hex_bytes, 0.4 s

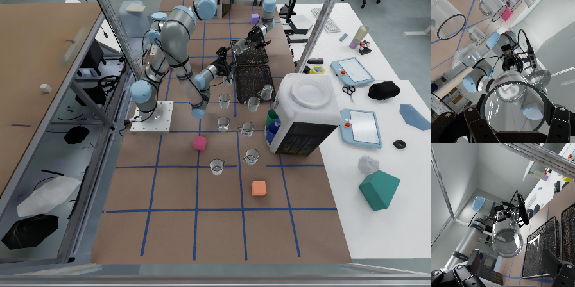R 87 746 1027, 64 0 77, 31 91 -26, 87. L 153 747 1119, -67 3 -74, 54 -67 -51, 74. Camera 1004, -2 88 48, 100 2 0

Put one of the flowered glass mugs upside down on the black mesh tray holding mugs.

8008008008008008000007FE8047F77EF8157FD9DB
